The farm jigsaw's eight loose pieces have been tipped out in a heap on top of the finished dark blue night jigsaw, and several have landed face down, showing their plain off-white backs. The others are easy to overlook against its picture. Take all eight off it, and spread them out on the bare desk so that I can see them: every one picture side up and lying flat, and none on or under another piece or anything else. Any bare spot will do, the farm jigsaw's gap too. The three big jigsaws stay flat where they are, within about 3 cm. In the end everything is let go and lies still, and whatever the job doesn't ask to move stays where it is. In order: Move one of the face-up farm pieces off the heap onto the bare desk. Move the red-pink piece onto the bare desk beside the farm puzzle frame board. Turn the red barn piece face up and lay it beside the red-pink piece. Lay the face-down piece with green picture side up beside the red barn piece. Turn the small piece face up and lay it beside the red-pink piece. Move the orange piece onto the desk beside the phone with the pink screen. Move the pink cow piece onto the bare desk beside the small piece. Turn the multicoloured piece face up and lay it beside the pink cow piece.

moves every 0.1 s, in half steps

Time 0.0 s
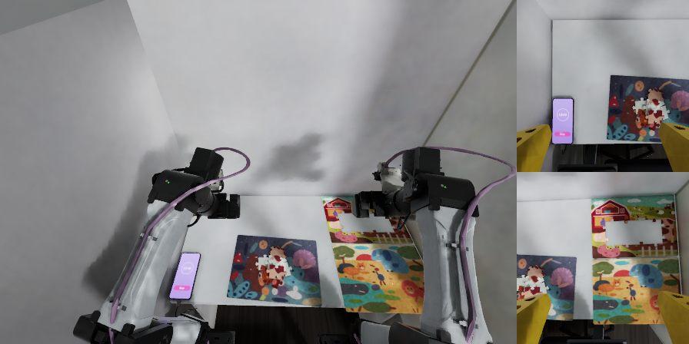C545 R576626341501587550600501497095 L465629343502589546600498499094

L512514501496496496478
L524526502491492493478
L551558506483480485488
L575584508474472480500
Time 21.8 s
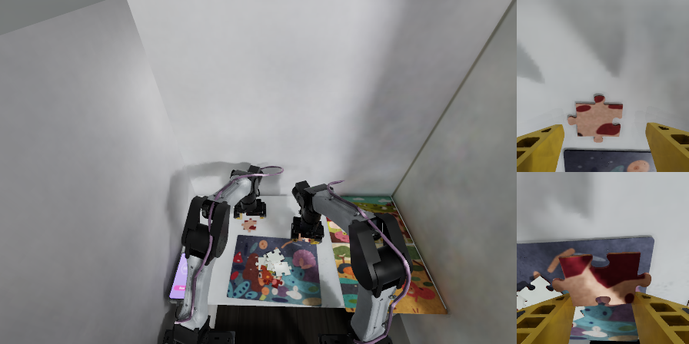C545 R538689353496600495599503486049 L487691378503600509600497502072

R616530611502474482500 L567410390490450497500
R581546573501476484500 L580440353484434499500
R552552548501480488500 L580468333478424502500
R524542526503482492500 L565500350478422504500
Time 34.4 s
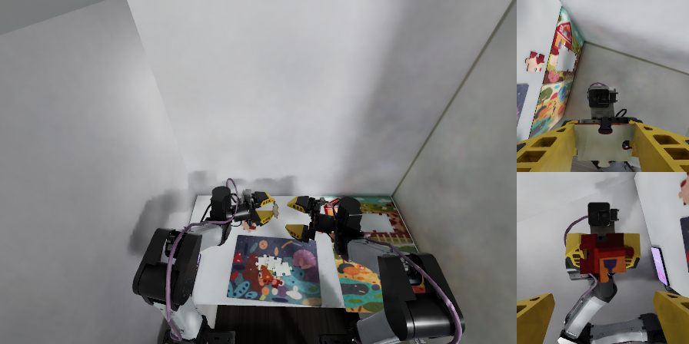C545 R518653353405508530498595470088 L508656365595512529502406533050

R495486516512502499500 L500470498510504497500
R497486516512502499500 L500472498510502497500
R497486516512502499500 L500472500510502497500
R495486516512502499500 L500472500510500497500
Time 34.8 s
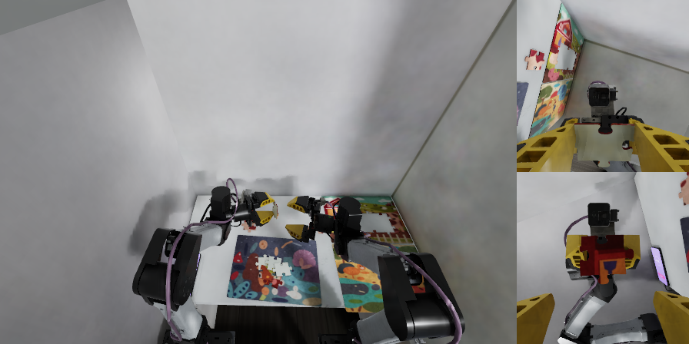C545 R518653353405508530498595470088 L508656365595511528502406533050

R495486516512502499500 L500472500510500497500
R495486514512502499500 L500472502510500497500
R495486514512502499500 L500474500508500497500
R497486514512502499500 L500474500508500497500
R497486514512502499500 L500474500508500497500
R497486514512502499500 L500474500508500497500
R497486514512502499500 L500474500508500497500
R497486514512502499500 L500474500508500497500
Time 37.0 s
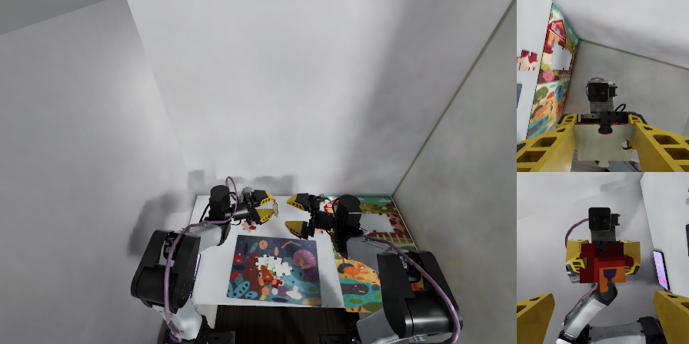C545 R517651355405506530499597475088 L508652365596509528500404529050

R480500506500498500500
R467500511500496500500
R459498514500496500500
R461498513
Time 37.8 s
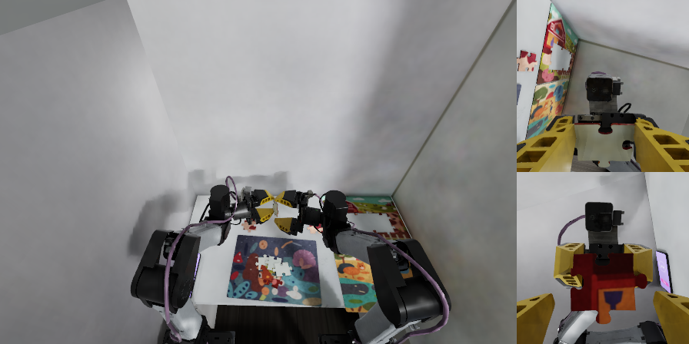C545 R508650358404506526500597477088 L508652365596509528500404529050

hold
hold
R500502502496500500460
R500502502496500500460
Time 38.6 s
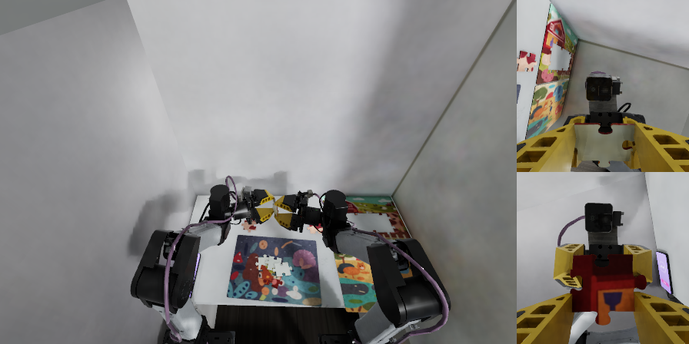C545 R508650358404506526500597477049 L508652365596509528500404529050

R502502500496500500504 L500502500500500502523
L500502500500500502523
L500502500500500500514
hold
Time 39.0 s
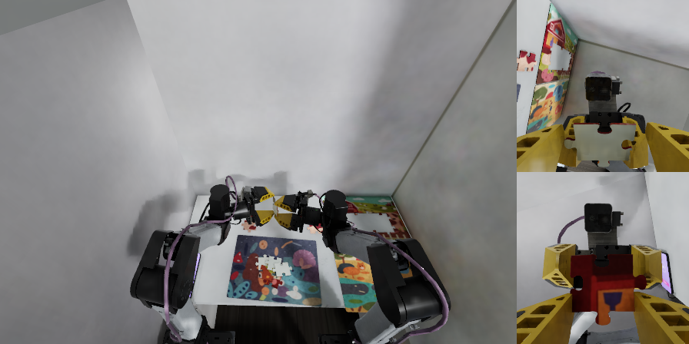C545 R508650358404506526500597476049 L508652365596509528500404529071

R518502494 L481502494
R535500491 L463500489
R559504487500504498500 L442502477502500504500
R575504480504506496500 L433510464503502508500
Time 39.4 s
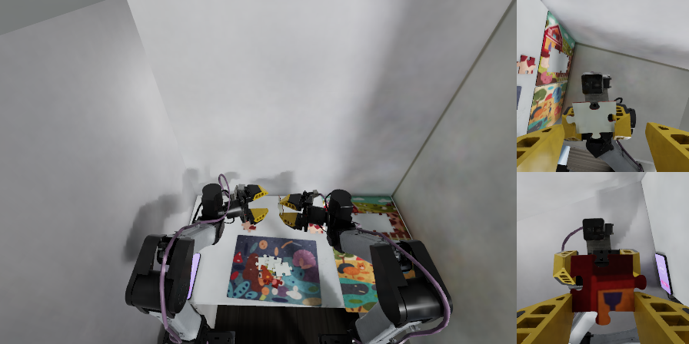C545 R513651359405507529499597474049 L503649365595507530499404526071

R565518486511512487500 L458528455503502516500
R550530498516518479500 L484540455504504522500
R544554518521528462500 L508554453507506530500
R549570538524538450500 L516562454509506537500
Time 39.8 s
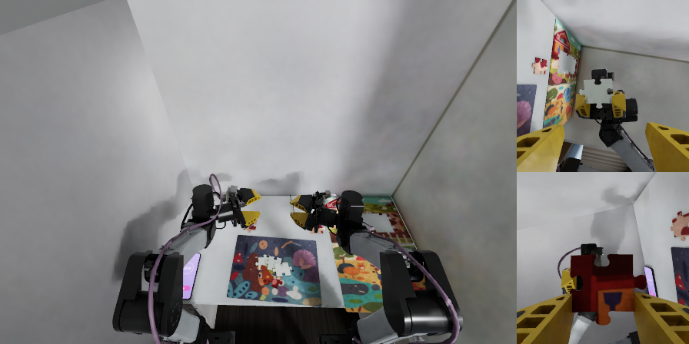C545 R523654361410514541507598481049 L497649360594514532508402519071

R563584555526542430500 L522568452514508547500
R572588566527544413500 L522570452519510557500
R579588576525536393500 L520568452526516566500
R585596577520528380500 L518568452530522574500
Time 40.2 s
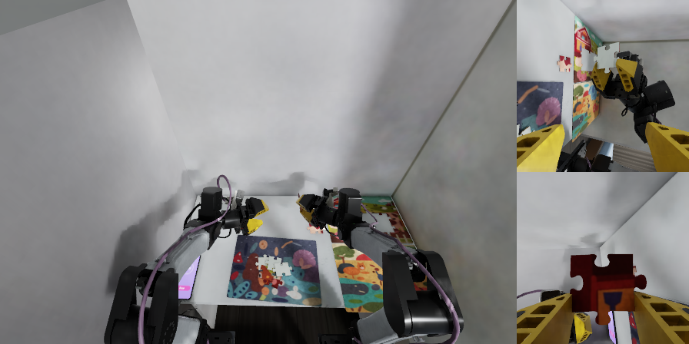C545 R532664373431539562541591488049 L501654353590532529532406505071

R587608573507516369500 L517574446531532582500
R584618561494504364500 L513580441532540588500
R582616549484494365500 L509582437532552594500
R584606541479486369500 L504584433532562598500
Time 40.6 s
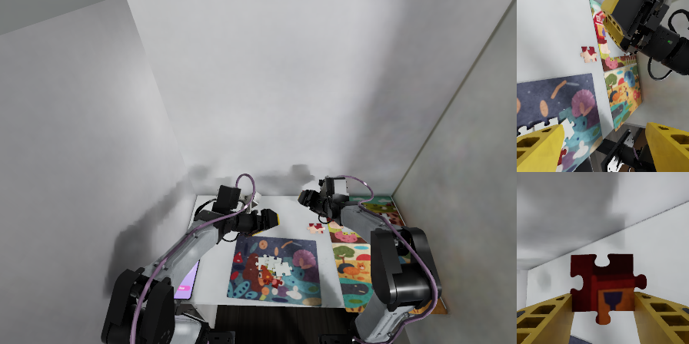C545 R542677386468570564585551487049 L507659346578559522563426478071

R576606526476480386500 L501588436530574598500
R568606516473478400500 L494594434527580600500
R552602500478482426500 L486592435522586598500
R538594495481486447500 L482582435520590595500
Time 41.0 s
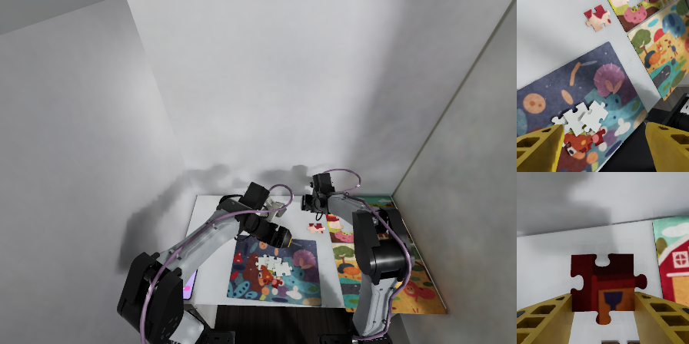C545 R550692391497584554599509493049 L511666339553584510571463440071

R523568490489490469500 L479572442515592587500
R514550495494492482500 L477566446513590583500
R506528497499494490500 L474560450508584576500
R502518496501496492500 L472554454504578570500
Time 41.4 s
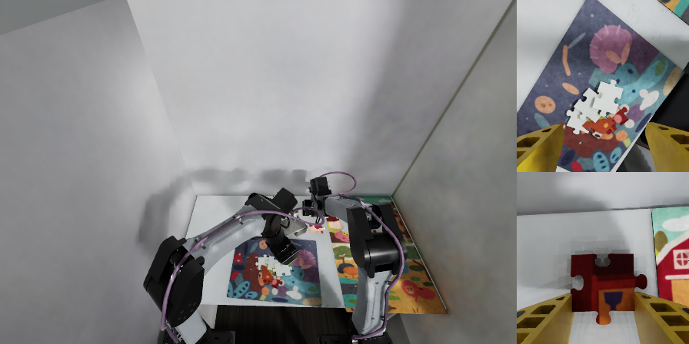C545 R552698391502585552600500495049 L513672333525597503547491412071

R501516492499498494500 L471554462501564558500
R501518488497498494500 L471558468498554550500
R499518488496496496500 L470566474495538539500
R499518486496496496500 L474570480494526529500
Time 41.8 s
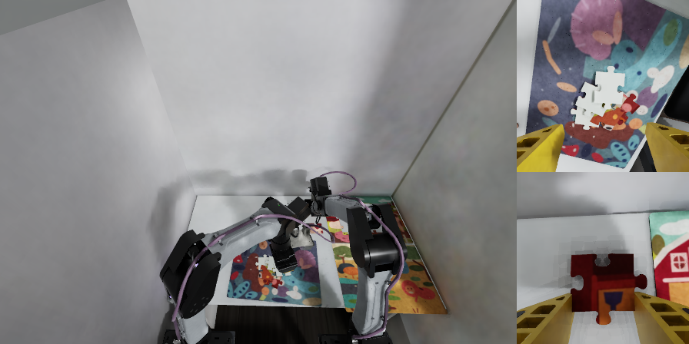C545 R552698392503585553600499495049 L513678330509600503525500403071

R499518486496496496500 L475568484494514523500
R499518486496496496500 L476566482494510519500
R499518486496498496500 L483552483493508517500
R499518486496498496500 L485540483493506515500
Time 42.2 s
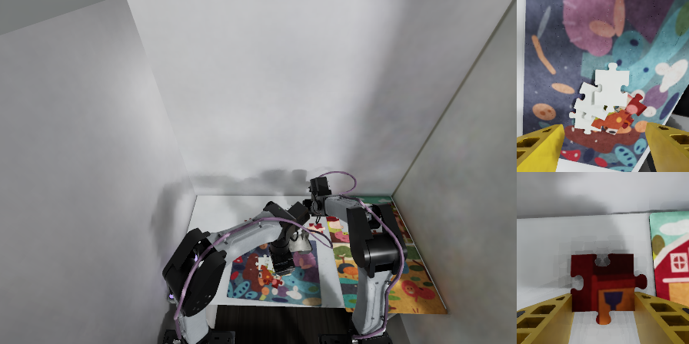C545 R552698392503585553600499495049 L512683330506600503523502403071

R499518486496498496500 L485534483493506515500
R499518486 L482534481491506515500
R499518486 L480534480491506517500
R499516488 L480534478489506517500
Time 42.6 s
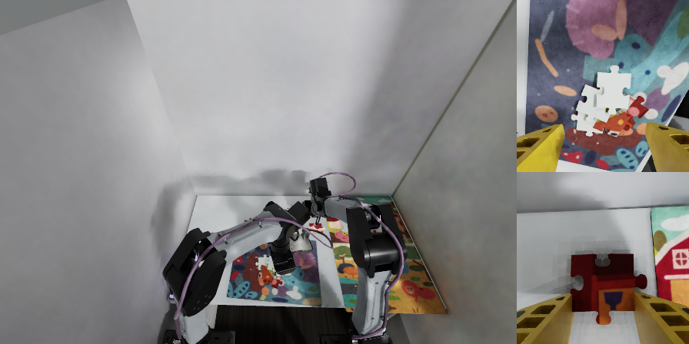C545 R552699391504585552600499495049 L512683331507600504522502403071

R499510492 L480534478489506517500
R500506498 L480532478489506517500
L480532478489506517500
L480530478491506517500
L480530478491504517500
L480530478489504517500
L480530478489504515500
L500500500500500500500
hold
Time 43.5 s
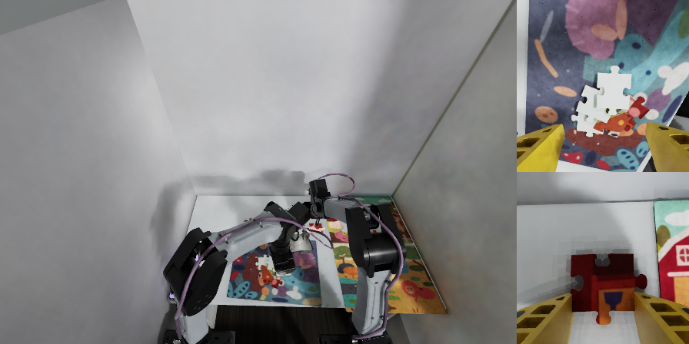C545 R552700390504586551600498496049 L513683331507600504522503402071

hold
L497502492
L495502490
L495502490
L495502492
L498500500500500500500
L498500504
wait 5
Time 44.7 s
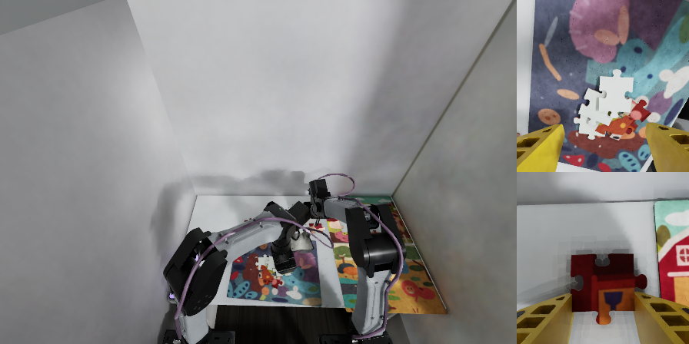C545 R552700390504586551600498496049 L513683332508600505522503403071

R500500500500500500519 L493512493495502512500
R500498500500500500519 L489522487492504523500
R500500500500500500512 L484548477487508537500
L473578468482510550500
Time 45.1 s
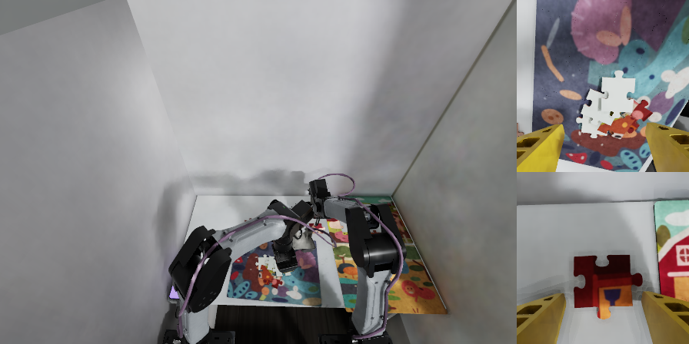C545 R552700390504586551600498496067 L514684332502600504520503402071

L471594468484508544500
L470592478489506531500
L475574490496502518500
L479566492497502514500
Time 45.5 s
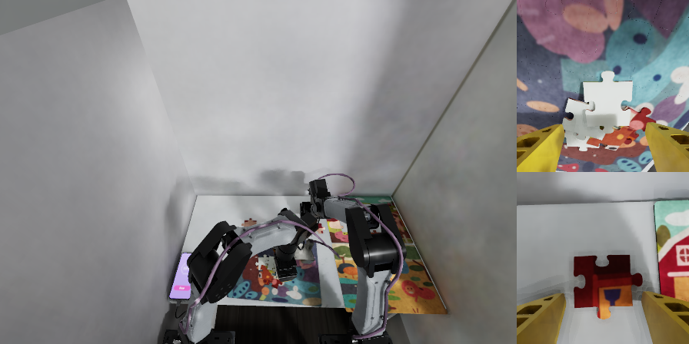C545 R552700390504586551600498496067 L512694329491600498517500401071

L485558493497500512500
L485552493497500512500
L483544491497500510500
L481540490497500512500
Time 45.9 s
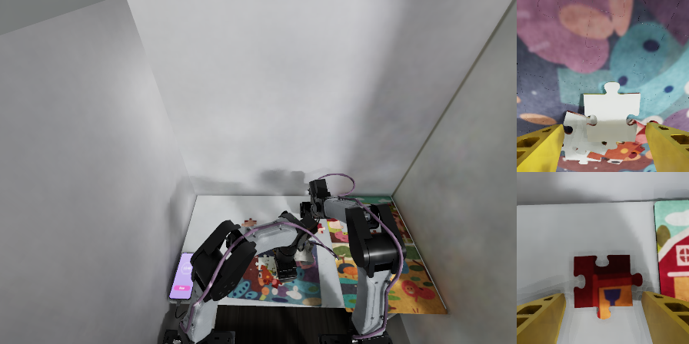C545 R552700390504586551600498496067 L513698330491600499517501401071

L481528488495500512500
L481516488495500512500
L479516488495500512500
L479516488495500512500
L481516488495500512500
L481516488495500512500
L481516488495500512500
L481516490495500512500
L481516490495500512500
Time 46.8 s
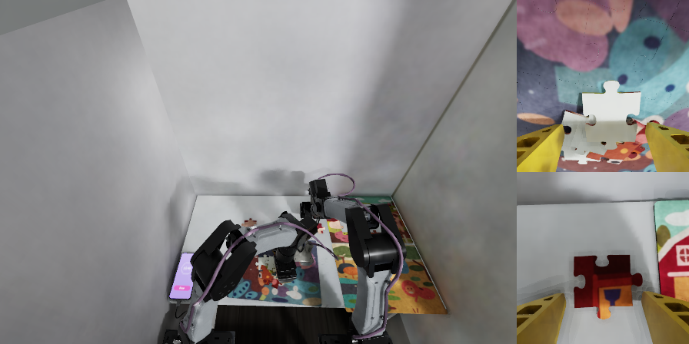C545 R552700390504586551600498496067 L512698330490599499517500401071

L483516489497500510500
L485516491497500508500
L487516491497500508500
L487516491497500508500
L487516491497500508500
L487516491497500508500
L487516491497500508500
L487516491497500508500
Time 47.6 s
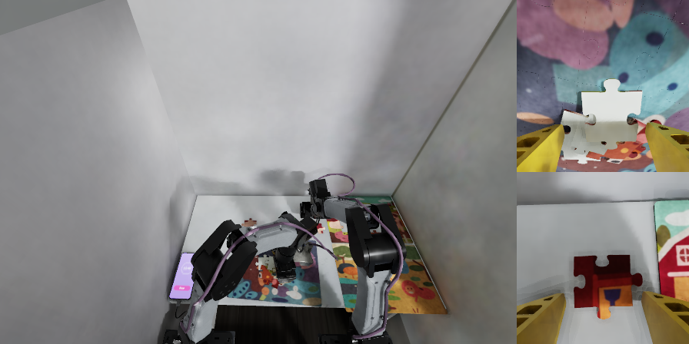C545 R552700390504586551600498496067 L512699330489599499517500401071

L487512491497500506500
L491508491497500506500
L493504493
L494504495
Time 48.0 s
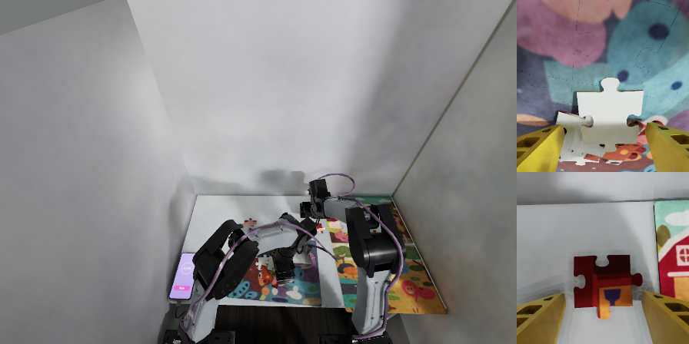C545 R552700390504586551600498496067 L511700329487599498517500401071

L496504496
L498502496
L498502496
L498502496
L498502496
L498502496
L498502496
L498502496
L498502496
L498502496
L498502496
L498502496498500500465
L498500496498500500465
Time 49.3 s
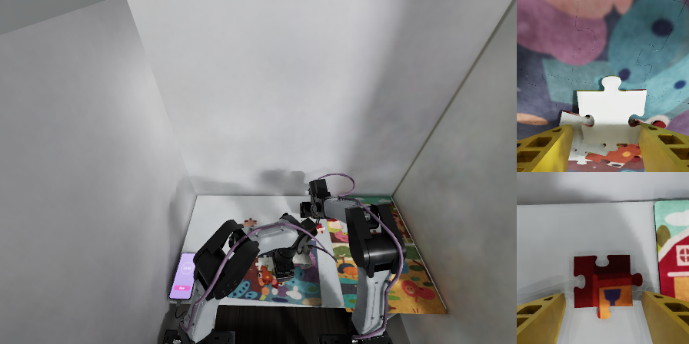C545 R552700390504586551600498496067 L510700329485599498516501401050

L498500498498500500481
L500502496498500500493
L500502496498500500493
L500500496498500500493
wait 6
R500480500 L500482498
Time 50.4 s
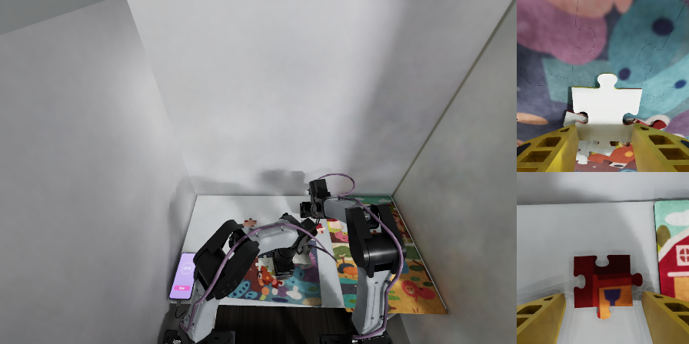C545 R552700390504586551600498496067 L510700329485599498516501401044

R500462500 L500464498
R495424492499502510515 L502430502499500494490
R491384487500504520515 L507400509503498488490
R477358468500508548508 L508386523505498469490
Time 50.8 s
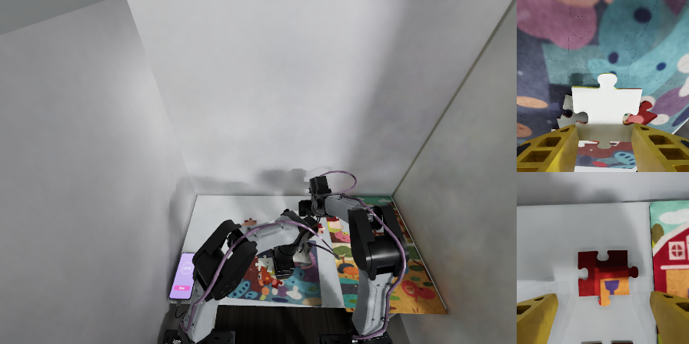C545 R551694389502587550600500496081 L510693328484599495517498401044

R466352451496512573500 L507378534508500453490
R457368423485516602500 L502396548512502433490
R446384404474516621500 L503414562519506416490
R428388388463512636500 L510428569532516403490
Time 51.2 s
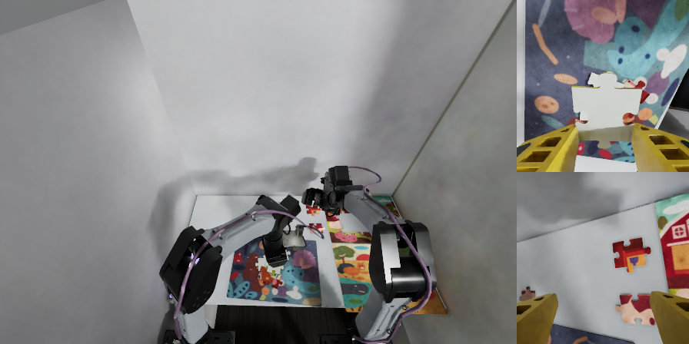C545 R549674381469581550590542486081 L506680332512599497520495402044

R417386375454508644500 L525426582545524392490
R411378373448500645500 L538414597566534384490
R413370375446494645500 L543398609586542382490
R402376390449488631500 L544384613605548389490
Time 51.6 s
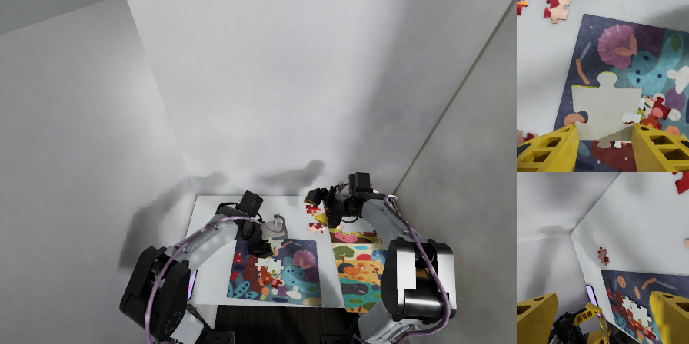C545 R539662365426556537546583468081 L504677342556582512514505401044

R397382402452484619500 L542370613622552397490
R394400437466482591500 L537362609633552412490
R392412461478482570500 L529356600640550424490
R415428487492486545500 L523362586635546440490
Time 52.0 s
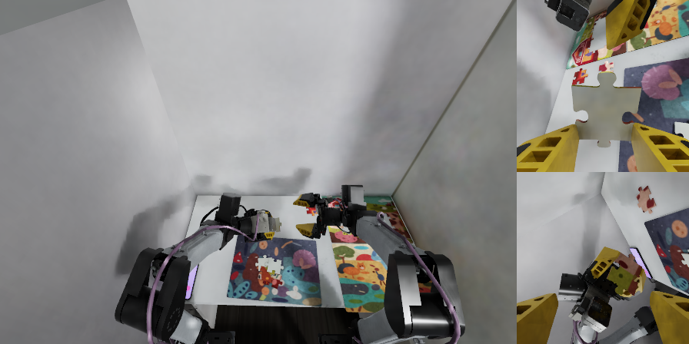C545 R523655356407528525512586450081 L507668356585543528507545411044

R438442499500492528500 L514376571628540453490
R470446505506496518500 L508390549610530467490
R486460501505496512500 L503402530592522476490
R496472496503498508500 L499418514569514484490
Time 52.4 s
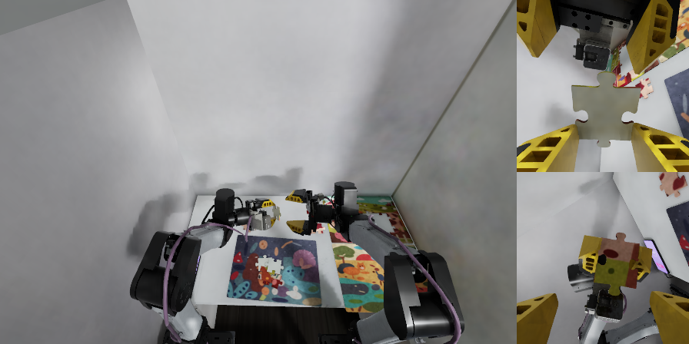C545 R518651357405520524506587450081 L509660364594518529506575434044

R497478492503496506500 L497436506549510490490
R497482490503496506500 L492452505536504493490
R497484490503496506500 L490462505528502496490
R497484490502496504500 L491466507524500496490
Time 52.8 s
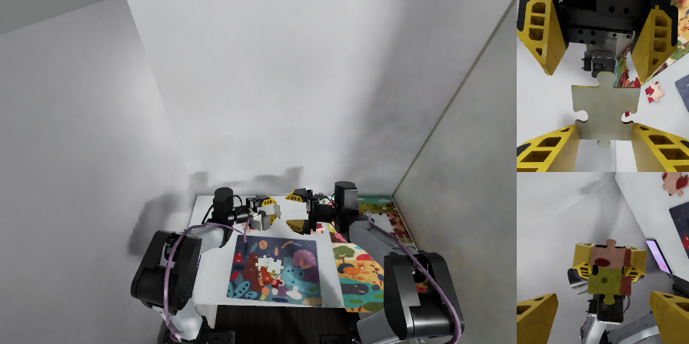C545 R518650358405519525505586450081 L510657364595514527505580440044

R497484490504494504500 L491468507524500496490
R497484490504494504500 L491468507522500496490
R497484490504494504500 L491468507522500496490
R497484490504494504500 L491470509522498496490
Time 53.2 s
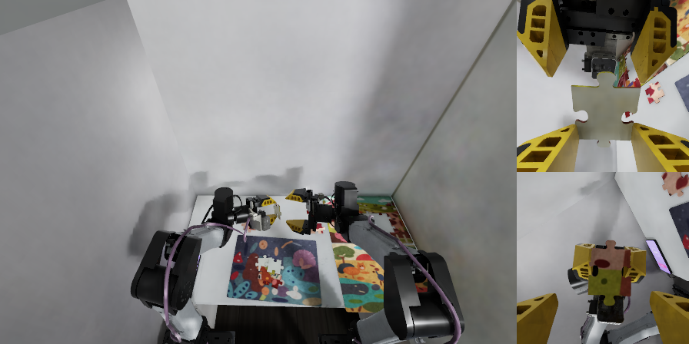C545 R518650358405519525504586450081 L510657364596513526505581441044

R497484490504494504500 L491470509522498496490
R497484490504494504500 L491470509522498496490
R497484490504494504500 L491470509522498496490
R497484492 L491472509520498496490
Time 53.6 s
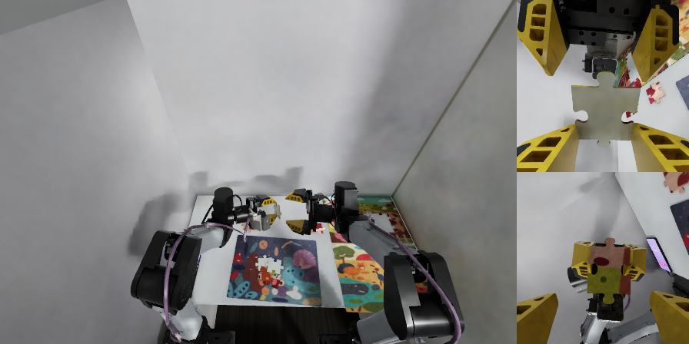C545 R517650357405518523504587450081 L510657364596513526505581442044

R499486494 L491472509520498496490
R500488496 L489472509520498496490
R500488496 L489472509520498496490
R500488496 L491472509520498496490
R500488496 L491470507520498496490
R500488498 L491470507520498496490
R500488498 L491470507520498496490
R500490498 L491470507520498496490
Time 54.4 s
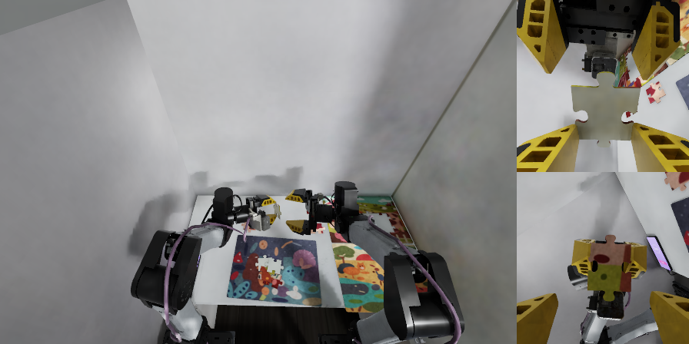C545 R517650357404518523504587450081 L509657364596513527505581442044

R500490498 L491470507520498496490
R500490498 L491474507518498496490
R500490498 L494478503516500499490
R500490498 L498482500512500499490
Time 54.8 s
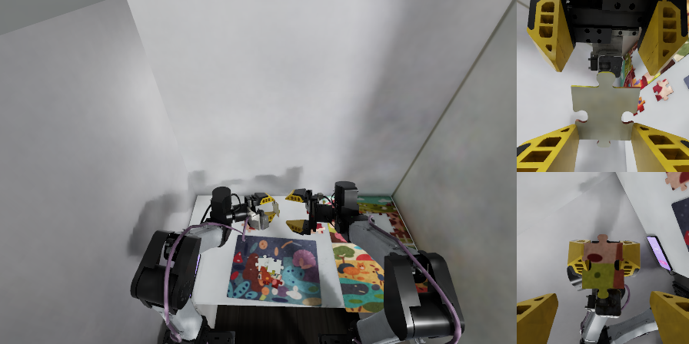C545 R517649356404518523504587451081 L508655365595511528507584446044

R500490498 L500486498508502499490
R500494498 L500486498508500499490
L500486498506500499490
L500486500506500499490
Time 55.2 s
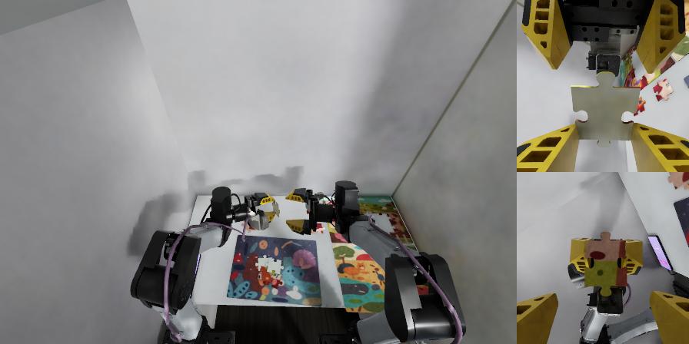C545 R517648356404517523504587452081 L508655365595511528506584446044

L500486500506500499490
L500486498506500499490
L500486500506500499490
L500486500
L500486500
L500486500
L500486500
L500488500
L500488500
L500488500
L500488500
L500488500
L500490500
L500494500
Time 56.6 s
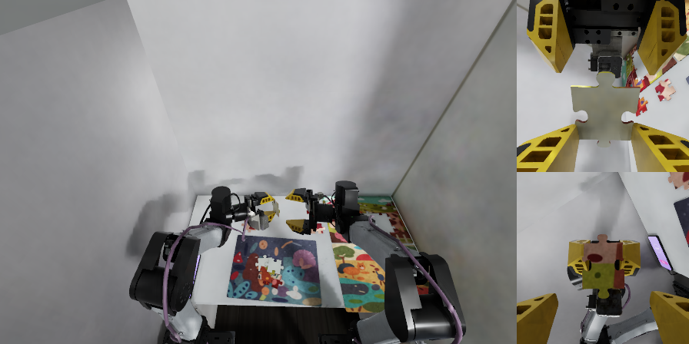C545 R517648356404517523504587452081 L508654365595510528506585448044

hold
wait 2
R492500503
R484502503
R468504505498498498500
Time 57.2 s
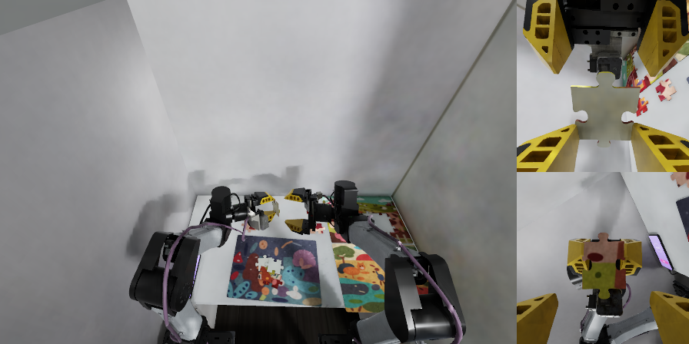C545 R516648356404517521505588453081 L508653365595510528506585448044

R459508510498498496500
R463512515497500494500
R470512523497504494500
R486512525496506494500
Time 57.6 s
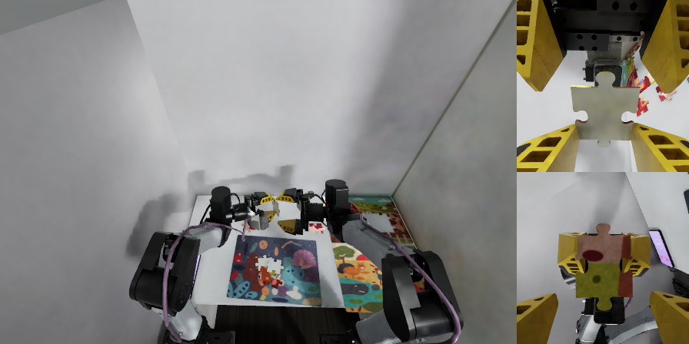C545 R510647355403517518507588453081 L508653365595510528506586449044

R494514523496506496500
R500514520496506496500
R500516518496506496500
R500516518496506496500
R500516518496506496500
R500516518496506496500
R499514516496506496500
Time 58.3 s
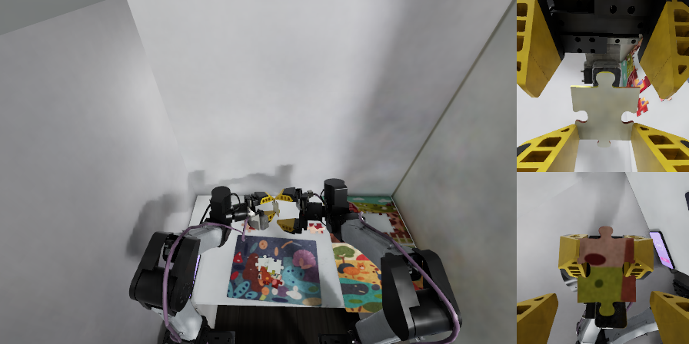C545 R509647356403518518508588453081 L508653365595510528506586449044

R499514516496506496500
R499512514496504498500
R499510512
R499508510
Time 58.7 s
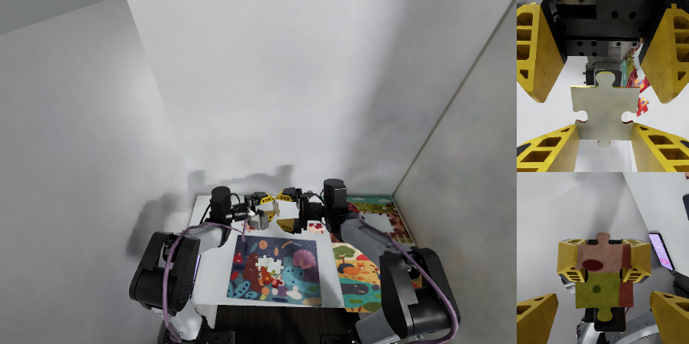C545 R509648356404519519508588452081 L508653365595510528506586449044

R501506510
R499506508
R499506508
R501506510
R501506508
R501506508
R501506508
R501506508 L500500500500500500504
R501506508 L500500500500500500490
R499506508 L500500500500500500493
